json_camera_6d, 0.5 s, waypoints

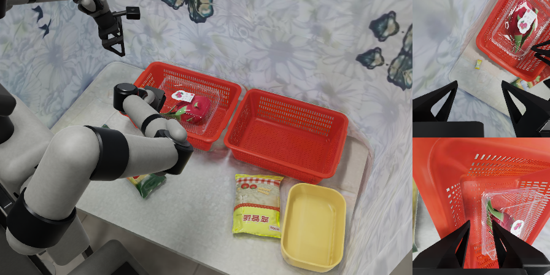R -161 -77 1339, 13 31 94, 35 -90 25, 43. L -281 -304 1375, 31 58 76, 19 74 -64, 89. Camera 1101, 0 -61 -79
{"right": {"position": [-0.161, -0.077, 1.339], "rotation": [-0.926, -0.302, 0.226, 0.354, -0.903, 0.245], "gripper": 0.043}, "left": {"position": [-0.281, -0.304, 1.375], "rotation": [0.933, -0.341, -0.118, 0.190, 0.741, -0.644], "gripper": 0.089}}

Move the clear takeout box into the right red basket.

{"right": {"position": [-0.103, -0.092, 1.334], "rotation": [-0.923, -0.309, 0.229, 0.355, -0.913, 0.200], "gripper": 0.090}, "left": {"position": [-0.281, -0.304, 1.375], "rotation": [0.933, -0.340, -0.117, 0.190, 0.742, -0.643], "gripper": 0.089}}
